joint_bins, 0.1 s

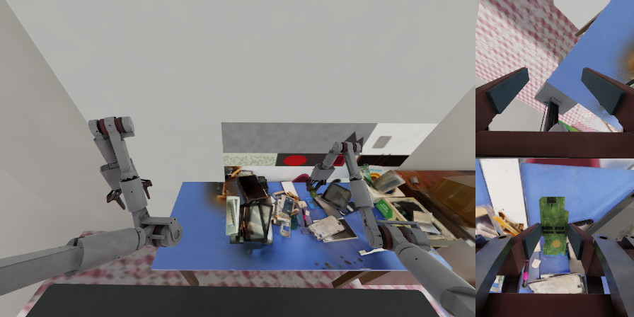R joints 147 -72 -97 -56 17 107 -8, 689 -434 72, 10 0 -100, 6 -100 1, 41. L joints -127 -108 88 -117 39 154 -13, 459 397 245, -7 2 -100, 61 -79 -6, 78. Torso joints 601. Base. Camera 108 -1 760, 78 0 -63, 1 -100 1

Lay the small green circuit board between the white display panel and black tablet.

134 126 128 143 127 117 129 97 128 128 128 128 128 128 128 254 128 128 128 128
